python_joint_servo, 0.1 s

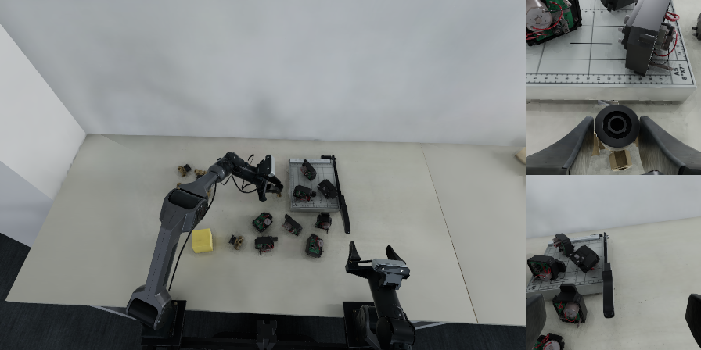R joints -4 1 1 14 19 -6, 179 -293 150, 96 0 -28, -4 -99 -13, 99. L joints -21 141 -106 -59 55 103, 446 -33 24, 1 -75 -66, -100 -2 1, 31. Camera -94 -2 937, 54 2 -84, 4 -100 0
right.servo_j([-0.075, 0.023, 0.016, 0.242, 0.336, -0.111])
right.gripper.move(0.099)
left.servo_j([-0.374, 2.465, -1.852, -1.038, 0.965, 1.800])
left.gripper.move(0.031)

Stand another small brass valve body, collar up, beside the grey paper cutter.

left.servo_j([-0.370, 2.490, -1.862, -1.111, 0.943, 1.840])
left.gripper.move(0.016)
